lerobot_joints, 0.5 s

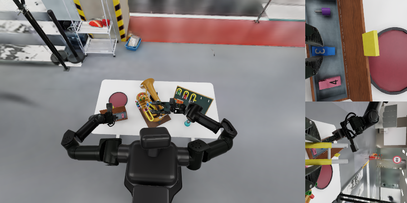R joints -54 -60 70 -120 -59 9 25, 400 39 286, 14 96 -24, 99 -14 0, 46. L joints -6 73 -26 -110 110 38 48, 390 379 27, 36 6 -93, 15 -99 0, 19. Camera -147 -10 1415, 47 3 -88, 5 -100 -1
{"right_j1.pos": -54.4, "right_j2.pos": -60.3, "right_j3.pos": 69.6, "right_j4.pos": -119.8, "right_j5.pos": -59.4, "right_j6.pos": 9.3, "right_j7.pos": 25.0, "right_grip.pos": 47, "left_j1.pos": -6.1, "left_j2.pos": 73.0, "left_j3.pos": -25.9, "left_j4.pos": -109.9, "left_j5.pos": 109.6, "left_j6.pos": 38.3, "left_j7.pos": 47.6, "left_grip.pos": 20}

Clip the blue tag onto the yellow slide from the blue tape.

{"right_j1.pos": -54.4, "right_j2.pos": -60.3, "right_j3.pos": 69.6, "right_j4.pos": -119.8, "right_j5.pos": -59.4, "right_j6.pos": 9.3, "right_j7.pos": 25.0, "right_grip.pos": 33, "left_j1.pos": -2.3, "left_j2.pos": 101.5, "left_j3.pos": -22.3, "left_j4.pos": -126.3, "left_j5.pos": 127.0, "left_j6.pos": 26.4, "left_j7.pos": 40.6, "left_grip.pos": 6}
